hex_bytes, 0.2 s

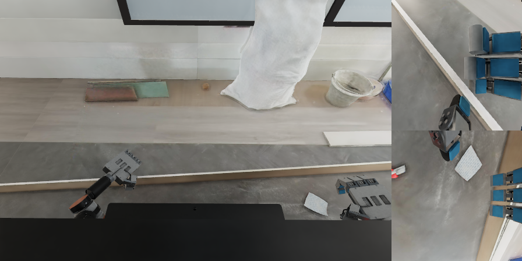R 609 782 186, 29 94 -17, -55 2 -83, 82, tips -100 -51 144, -126 -150 145, -99 -167 142, -71 -183 139. L -334 886 346, -49 86 -11, -4 10 99, 0, tips -100 73 131, -84 92 118, -48 86 86, -24 101 76. Base. Camera 953, 0 81 59, 100 0 0

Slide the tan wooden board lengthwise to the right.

8008008008008008006458008008008008008008008008008008008007EB8077F5800800800FFF800800800800800800800800800800800800800800800
